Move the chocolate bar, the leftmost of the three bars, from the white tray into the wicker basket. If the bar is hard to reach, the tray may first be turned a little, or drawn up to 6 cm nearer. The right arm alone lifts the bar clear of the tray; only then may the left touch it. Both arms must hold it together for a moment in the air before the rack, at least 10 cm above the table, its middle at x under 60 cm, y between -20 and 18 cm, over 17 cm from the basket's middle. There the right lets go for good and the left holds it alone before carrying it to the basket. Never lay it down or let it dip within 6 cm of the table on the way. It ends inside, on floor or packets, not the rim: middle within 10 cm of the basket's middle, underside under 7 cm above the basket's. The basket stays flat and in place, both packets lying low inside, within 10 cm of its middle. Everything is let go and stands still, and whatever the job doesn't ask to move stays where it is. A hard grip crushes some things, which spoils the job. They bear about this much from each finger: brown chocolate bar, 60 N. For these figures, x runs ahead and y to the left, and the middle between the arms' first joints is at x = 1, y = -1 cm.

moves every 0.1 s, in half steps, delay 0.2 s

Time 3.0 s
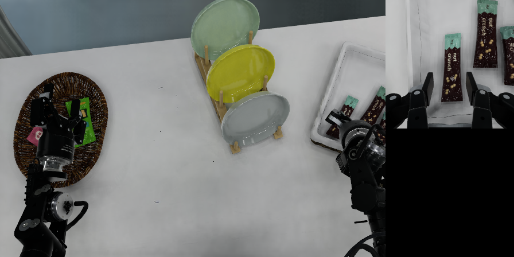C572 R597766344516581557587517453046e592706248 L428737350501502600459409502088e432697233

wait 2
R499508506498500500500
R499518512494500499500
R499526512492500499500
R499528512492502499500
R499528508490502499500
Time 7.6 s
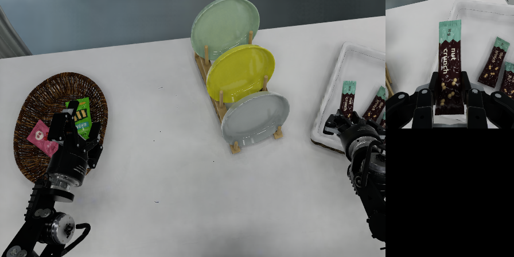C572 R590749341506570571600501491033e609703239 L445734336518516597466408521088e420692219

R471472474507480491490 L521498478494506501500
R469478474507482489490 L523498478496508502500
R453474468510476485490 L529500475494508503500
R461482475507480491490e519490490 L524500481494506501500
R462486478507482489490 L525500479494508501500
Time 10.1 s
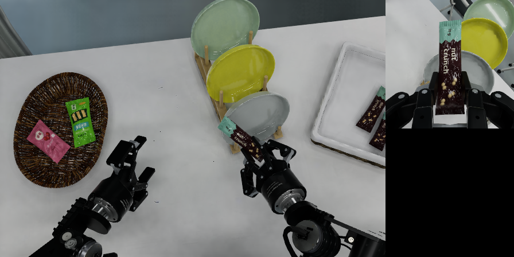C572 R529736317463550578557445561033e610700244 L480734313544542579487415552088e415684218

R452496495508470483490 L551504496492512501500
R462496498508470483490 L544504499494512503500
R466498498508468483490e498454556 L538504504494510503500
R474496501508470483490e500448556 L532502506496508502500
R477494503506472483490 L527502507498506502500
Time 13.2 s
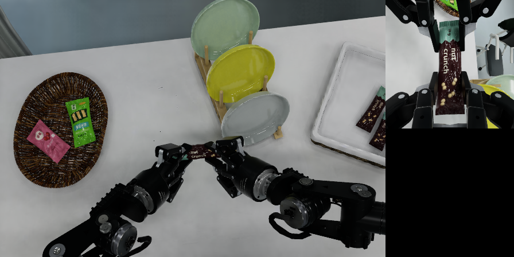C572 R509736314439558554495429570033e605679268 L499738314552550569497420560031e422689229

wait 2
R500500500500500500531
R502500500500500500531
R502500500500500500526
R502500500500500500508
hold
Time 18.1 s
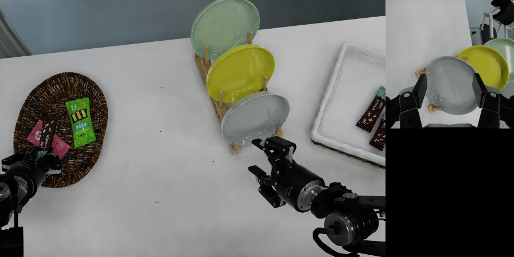C572 R533732311448559562505430571062e620667264 L411769322498576565400493505031e424692228

L501508506497488494490
L501508506
L499510506
L499512506
L501510506
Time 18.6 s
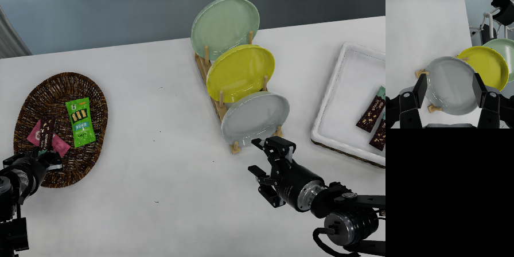C572 R532731312448558562505429570062e619665265 L410772323496578563400498497031e427693232

Re495488507 L502506504
Re495490507
hold
hold
hold
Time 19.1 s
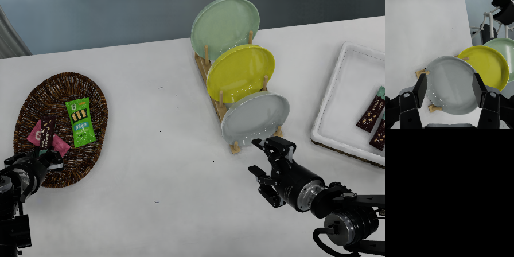C572 R532731312448558562505429570062e619664266 L410773324496578563400498497031e428693234

hold
hold
hold
hold
L500500500500500500520
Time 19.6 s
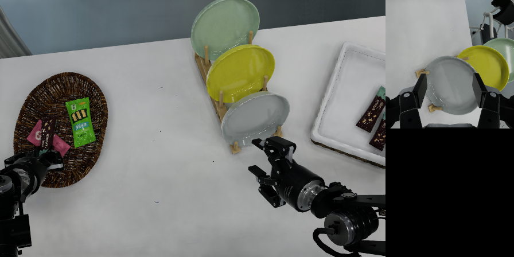C572 R532731312448558562505429570062e619664266 L410773324497578563400498498031e428693234

L500500500500500500520
L500500500500500500517
hold
hold
hold
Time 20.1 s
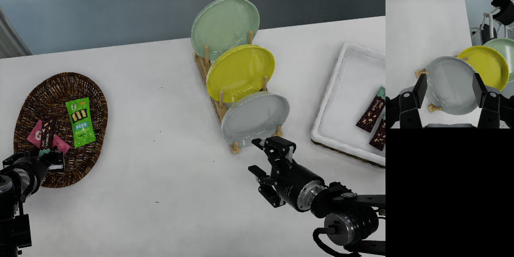C572 R532731312448558562505429570062e619664266 L410773324497578563400497498049e427693233

hold
L498480496502500500500
L497462490504502500500
L486436480514502502500
L479422471520502504500
L470414460522502504500
L467412454522502504500
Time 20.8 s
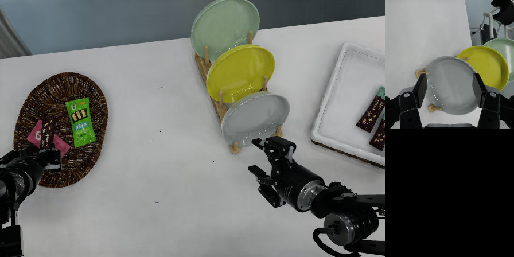C572 R532731312448558562505429570062e619664266 L410760323498571570400497500049e422691223

L467428458518502504500
L472448465512502503500
L484476478
L493492491
hold
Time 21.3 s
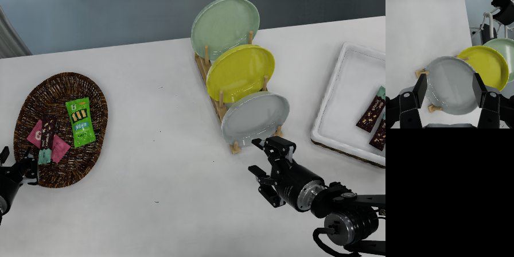C572 R532731312448558562505429570062e619664266 L404744315498560580400495501049e415687208

hold
hold
hold
hold
hold
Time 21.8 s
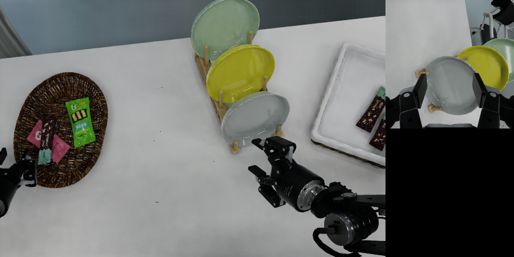C572 R532731312448558562505429570062e619664266 L404744315498560580400495501049e415686207

hold
hold
hold
hold
hold
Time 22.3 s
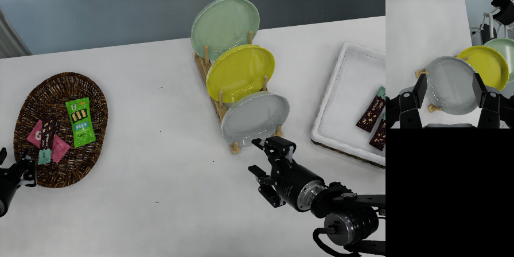C572 R532731312448558562505429570062e619664266 L404744315498560580400495501049e414686207

hold
hold
hold
hold
hold
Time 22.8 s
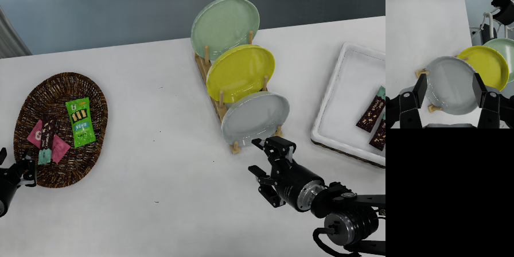C572 R532731312448558562505429570062e619664266 L404744315498560580400495501049e414686207

done
